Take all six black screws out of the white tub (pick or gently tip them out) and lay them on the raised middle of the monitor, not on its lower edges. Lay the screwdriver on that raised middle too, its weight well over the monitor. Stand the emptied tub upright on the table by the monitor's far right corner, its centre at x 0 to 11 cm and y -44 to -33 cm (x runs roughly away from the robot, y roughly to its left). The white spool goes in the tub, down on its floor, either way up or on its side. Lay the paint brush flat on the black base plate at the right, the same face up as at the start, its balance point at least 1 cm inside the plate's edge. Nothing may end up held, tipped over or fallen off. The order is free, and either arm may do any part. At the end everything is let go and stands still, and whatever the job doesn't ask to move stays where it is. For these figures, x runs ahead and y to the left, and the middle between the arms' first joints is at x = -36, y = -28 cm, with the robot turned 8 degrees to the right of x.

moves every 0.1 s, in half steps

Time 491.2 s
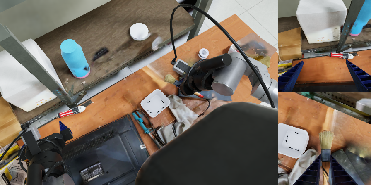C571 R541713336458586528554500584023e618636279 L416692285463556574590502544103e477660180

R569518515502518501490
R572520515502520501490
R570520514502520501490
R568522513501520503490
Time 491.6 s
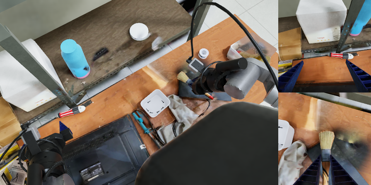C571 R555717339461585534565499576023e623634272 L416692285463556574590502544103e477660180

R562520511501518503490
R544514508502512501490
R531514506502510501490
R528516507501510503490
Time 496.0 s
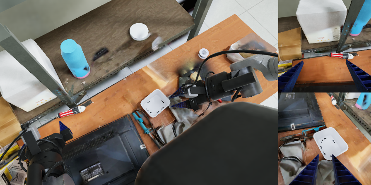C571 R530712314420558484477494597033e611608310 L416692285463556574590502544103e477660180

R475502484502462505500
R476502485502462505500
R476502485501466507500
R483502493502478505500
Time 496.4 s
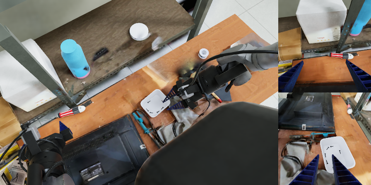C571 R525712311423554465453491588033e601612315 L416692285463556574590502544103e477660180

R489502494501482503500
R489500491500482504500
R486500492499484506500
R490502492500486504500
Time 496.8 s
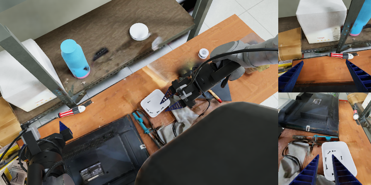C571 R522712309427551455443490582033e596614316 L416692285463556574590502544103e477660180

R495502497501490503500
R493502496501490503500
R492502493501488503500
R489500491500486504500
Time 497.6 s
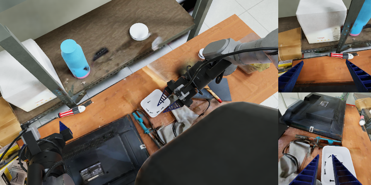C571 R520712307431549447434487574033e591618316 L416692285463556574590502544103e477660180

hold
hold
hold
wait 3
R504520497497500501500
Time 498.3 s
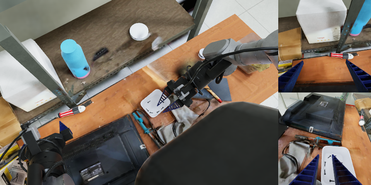C571 R520713308430549447434488575033e591619316 L416692285463556574590502544103e477660180

R505538496
R502548496
R501544503
R499530502
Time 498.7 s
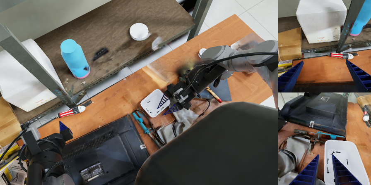C571 R521721307431548446434488575033e586627313 L416692285463556574590502544103e477660180

R499518502
R499508502501500503466
R498504499499500502466
R498502499500500500481
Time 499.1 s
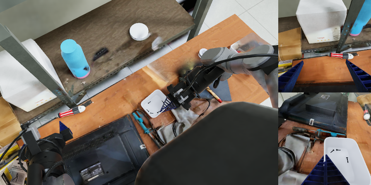C571 R521723307430548447435488575002e585630311 L416692285463556574590502544103e477660180

hold
hold
hold
R496454498
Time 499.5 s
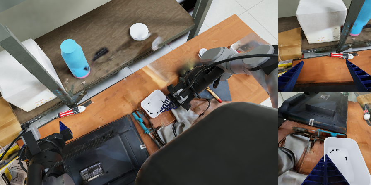C571 R521722307430548447435488575002e586628312 L416692285463556574590502544103e477660180

R498406499
R496428498
R493478487
R499500493
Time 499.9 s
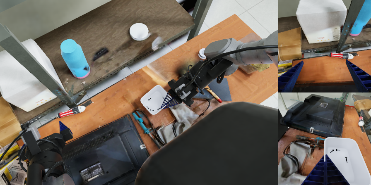C571 R521711308430548447435487575002e592617316 L416692285463556574590502544103e477660180

hold
hold
R486484481488508493498
R470466463477518487498
R459456454475518488498
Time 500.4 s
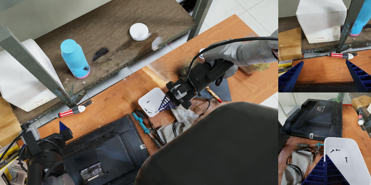C571 R517707303429547448441500581002e594614317 L416692285463556574590502544103e477660180

R460458453474516490498
R460460453474516493498
R461464455474516493498
R457468453473516492498
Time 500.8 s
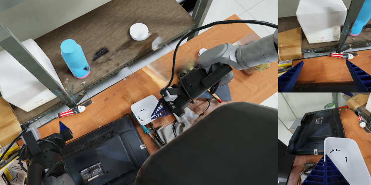C571 R510701295425543449451518586002e595611318 L416692285463556574590502544103e477660180

R455472453474518493498
R455476450473518494498
R453478449473516494498
R452480451472516496498
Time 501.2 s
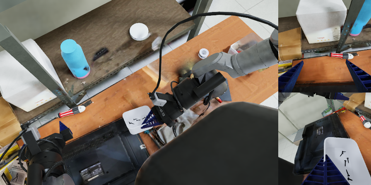C571 R500696286421537452465537586002e594612318 L416692285463556574590502544103e477660180

R449482451471518498498
R451486452471518495498
R449486451471518495498
R449486451471518495498e495544481
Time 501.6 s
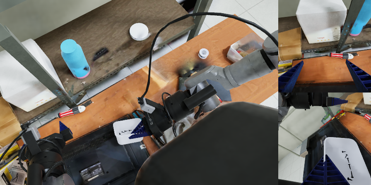C571 R488693275415530456480558579002e592619315 L416692285463556574590502544103e477660180

R449488451466518495498
R449490456466518495498
R450492459467518493498
R454496463466518495498
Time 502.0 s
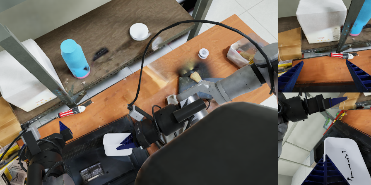C571 R478692266411524462492576564002e589629310 L416692285463556574590502544103e477660180

R455498466468516496498
R462508474467516493498
R464508478466518495498
R469512485465518497498
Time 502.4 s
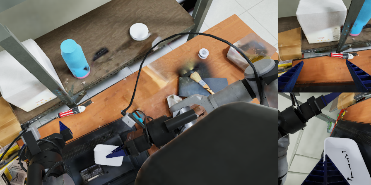C571 R470692260407518467502590544002e586638303 L416692285463556574590502544103e477660180

R472514489465516497498
R479514497468518500498
R485512498467520502498
R493510501469514503498
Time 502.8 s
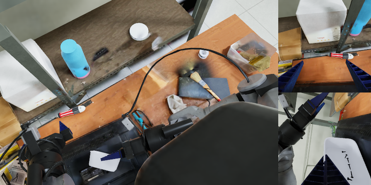C571 R466694259404510476505598519002e584645297 L416692285463556574590502544103e477660180

R495504504472510505498
R498504504475506504498
R503500499477500505498
R503500499478498506498
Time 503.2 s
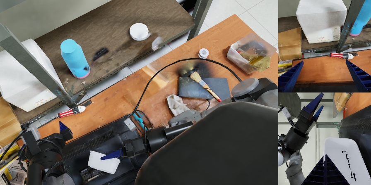C571 R466694259403501478501600499002e580647295 L416692285463556574590502544103e477660180

R501500498478498506498
R499502497476494503498
R496502498476490498498
R491500500476484494498
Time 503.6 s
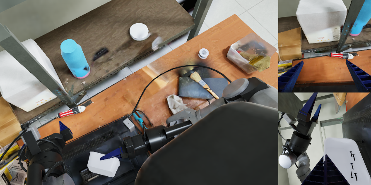C571 R466694259404496472502598480002e574647296 L416692285463556574590502544103e477660180

R488500498475478491498
R485500498481476489498
R486502497485478490498
R490502497489482491498
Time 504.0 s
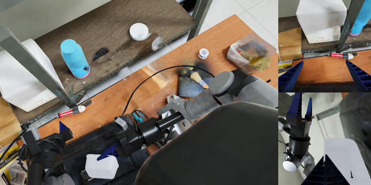C571 R463694258409498458514593466002e564644300 L416692285463556574590502544103e477660180

R490502497490484492498
R490502497489484491498
R489502496489484491498
R491502500494488494498
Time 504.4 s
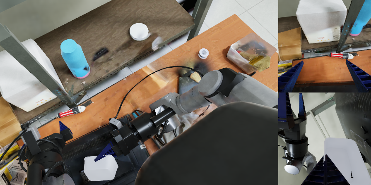C571 R461694257414499449523589460002e557642300 L416692285463556574590502544103e477660180

R495502502
Re507506495
Re511506497
R499498506
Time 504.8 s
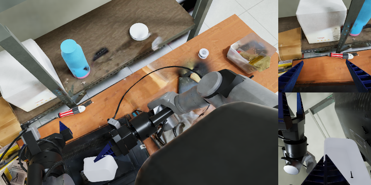C571 R461694257415499447524589460002e557643299 L416692285463556574590502544103e477660180

R500500504
hold
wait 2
R490498506496498491498
R482496513490496481498
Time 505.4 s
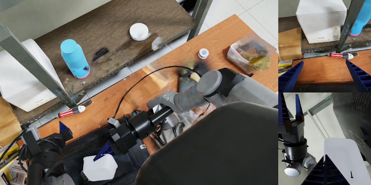C571 R460694258416502446529586458002e556641300 L416692285463556574590502544103e477660180

R480494516491494479498
R482498513490492481498
R489498508495494488498
R492502507496496491498
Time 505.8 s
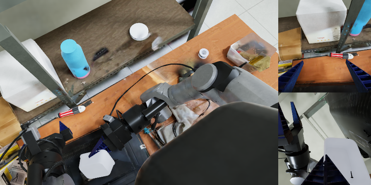C571 R456694260419509442541579454002e552637303 L416692285463556574590502544103e477660180

R492502507493496487498e494498499
R488500509495496488498e492498498
R490496510497500494498
R493500505497496494498
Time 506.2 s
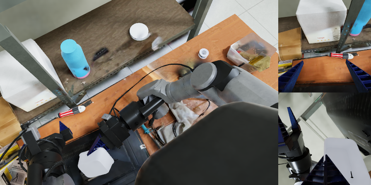C571 R455694262421512440548574452002e550637303 L416692285463556574590502544103e477660180

R491500504495494493498
R489502508496496491498
R493504508496496491498
R496502503498496495498
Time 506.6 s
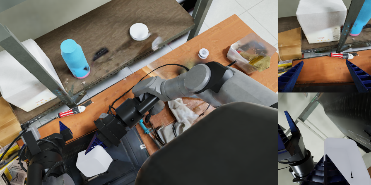C571 R453694263424515437554569451002e546636302 L416692285463556574590502544103e477660180

hold
Re507504499
Re508506498
R499498506
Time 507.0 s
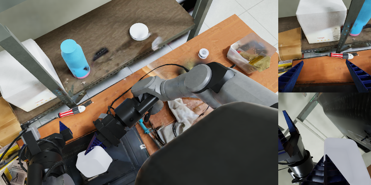C571 R453694262424515436554569452002e546636302 L416692285463556574590502544103e477660180

R500500504
hold
hold
hold
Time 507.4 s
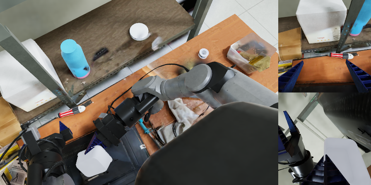C571 R453694263424515437554569452002e547636302 L416692285463556574590502544103e477660180

hold
hold
hold
R505490507514504508498
R508480514528508515498
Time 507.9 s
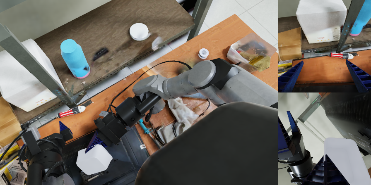C571 R453693265422518440550574456002e550634305 L416692285463556574590502544103e477660180

R511472513530506516498
R511472509531504515498
R513478518533506514498
R513482521531506515498
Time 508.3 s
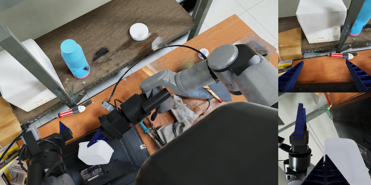C571 R456690269417523449540588475002e561630312 L416692285463556574590502544103e477660180

R514488524532504513498
R514492528534504512498
R513494535534504512498
R515498536533504511498
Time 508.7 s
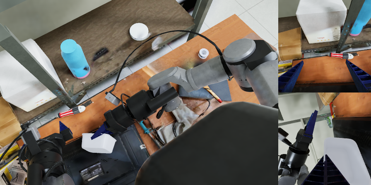C571 R459689276413528459531595498002e570628314 L416692285463556574590502544103e477660180

R515502538534502509498
R515502538535502508498
R512502541536504509498
R512502541535502508498
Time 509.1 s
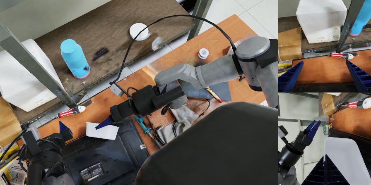C571 R461690285411532469526594523002e577627315 L416692285463556574590502544103e477660180

R514502542536502506498
R513500543537502504498
R513500539535500503498
R512500541537500504498
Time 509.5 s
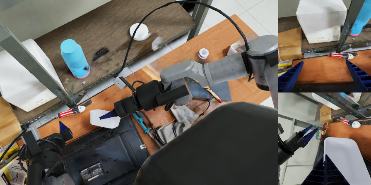C571 R464691295409537479524585548002e582626314 L416692285463556574590502544103e477660180

R513506539537500504498
R512508536536500501498
R510514535537500500498
R508516532537500500498
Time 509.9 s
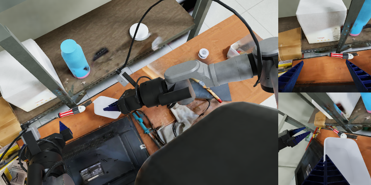C571 R467694304409541491523568570002e586627313 L416692285463556574590502544103e477660180

R508524527535500499498
R505528523535498499498
R505534521536498497498
R505538521537500495498
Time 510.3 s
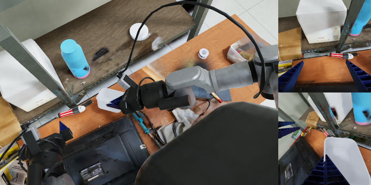C571 R468700309410544502523545586002e587631310 L416692285463556574590502544103e477660180

R505540512535500494498
R504542509535498494498
R503544506536498493498
R502544505534498492498
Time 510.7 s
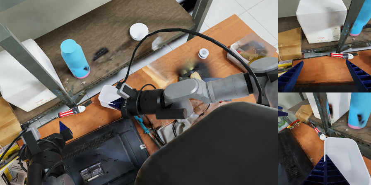C571 R469709312412546513524519595002e586637305 L416692285463556574590502544103e477660180

R503544499533498491498
R503544499531498490498
R503532495520498493498
R501524498516498495498e496522475
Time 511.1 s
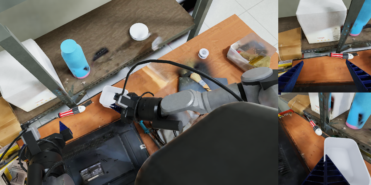C571 R469716312415547521523498597002e584642300 L416692285463556574590502544103e477660180

R503524499516498495498e496522475
R502522501514500496498
R502518501512500495498
R500510500506500497498
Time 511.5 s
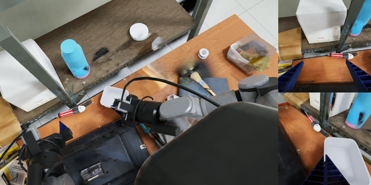C571 R469720313416548525523489597002e583646296 L416692285463556574590502544103e477660180

R499508497
R499510497
R499512497
R498512499
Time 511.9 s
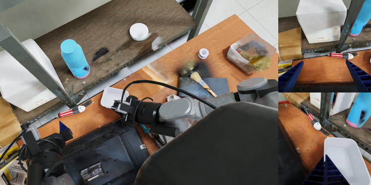C571 R469722313416548526522488597002e582647295 L416692285463556574590502544103e477660180

R498508499500500500522
R499504497500498500522
R501502498500498500515
hold
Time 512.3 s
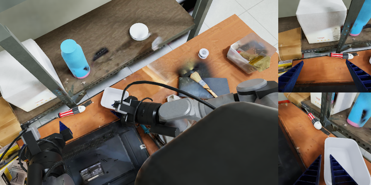C571 R469723312416548525522488597023e582647295 L416692285463556574590502544103e477660180

hold
hold
R500470500498502499500 L503504504499496493500
R502440501496504498500 L504508509501492487500
R495436497 L503506511502492488500e477498504
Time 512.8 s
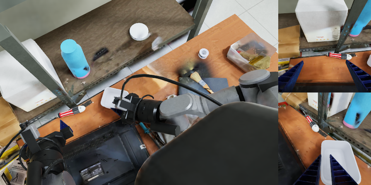C571 R470716314417549527524489596023e583642300 L417693286463558573588496547103e477660182

R511448504491506495500 L505510512499490486500e468498500
R533454518483514489500 L507514513498492483500
R542462528487512491500 L511512517501490482500
R548482529489510491500 L507514513499486481500
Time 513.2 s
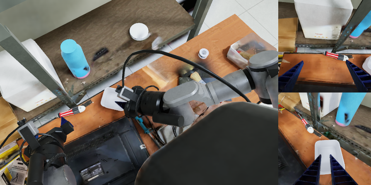C571 R476709318422556528531496595023e586633308 L418695288465562570584487553103e474660184

R557496534487512491500 L509512516500488479500e470498513
R554496534488514493500e535472508 L506510515501486482500e458494506
R554498534489514494540e535474503 L507514513498488483460
R557498534489514491540 L511514517499488481460
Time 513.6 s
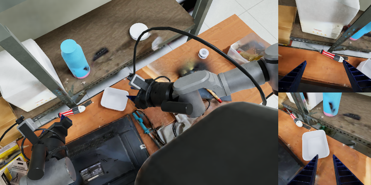C571 R490709326430565531543503590047e593626311 L420698292468567566574474562079e469660188

R555498537489514491526 L507512516499486481460
R553496536490512492507 L506512515499486481478e470494513
R556500535490512492500 L506512515499486481491e459492507
R556498535490514492500 L507514513497488485500
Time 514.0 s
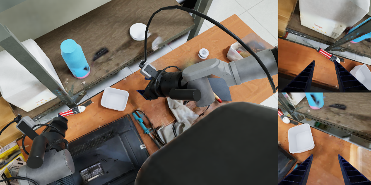C571 R502709335438571533552507585063e598618313 L422701294471572563563465570048e465659192

R556500535490514492500e525472500 L510514515498486483500
R556498535490514492500e523472499 L507512516498484483500e479494518
R557500538490516492500 L506512515498484483500e467490514
R556500543492516493500 L507514513497488485500
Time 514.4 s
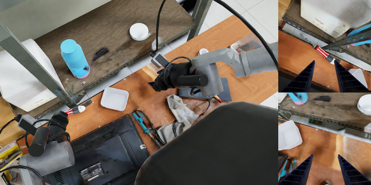C571 R514709342446577534562510578063e602611314 L423704297473577558549459577048e462658197

R556502540492516493500 L508516514497486485500
R558504539493516492500 L508514514498484483500
R558506539493514492500 L508514514498484483500e471490516
R558508539493516492500 L506514515498482483500e462486511
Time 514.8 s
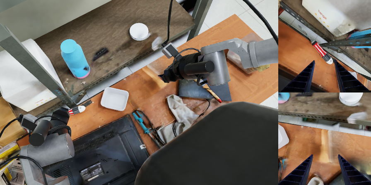C571 R526710350454582535572511569063e604605315 L425707300476581554533454582048e461657201

R559508542493516492500 L502514513496486486500
R557510541493516492500 L508514514496486486500
R559510542495518493500 L509514512497482485500
R558510539495516493500 L508514514497482485500e479488518
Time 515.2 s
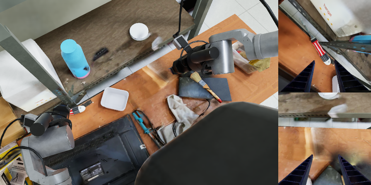C571 R538712358463586536580510559063e605602315 L427710303479584550518453587048e459656206

R560512540495516493500 L507514513497482485500e468484517
R558510544495518493500e503500499 L501514510495484488500
R559510542496518491500e501504498 L507516513496484486500
R557510541495518493500 L508514514496482486500
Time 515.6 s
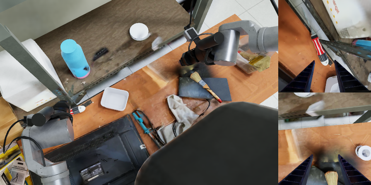C571 R551714366473589536588508547063e605601315 L428713305482587545502455589048e456653211

R556512535495516493500 L507514513496482486500e483486523
R557510541498518492500 L508514514496482486500e477482521
R557512538498518492500 L501514510495482488500
R551512535497516494500 L505512512495484488500
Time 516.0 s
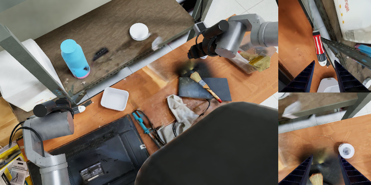C571 R562717374482591537593504535063e603602316 L429716307485590540485458589048e454651215

R533508523497510496500 L504508509498490492500
R528504520499508497500 L503506506498492495500e482488508
R527506517497508496500 L504506505498492495500e478486506
R527506517498508495500 L498504504498496499500
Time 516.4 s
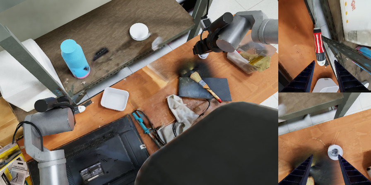C571 R569718378487592536596502529063e602604316 L430717309487592538477460589048e452649218

R517504514499506497500 L501504503499496497500
R512502511498504499500 L501504503499496497500
R508502507 L502500505e486490504
R507504504501502498500 L502500505499498497500e482488504
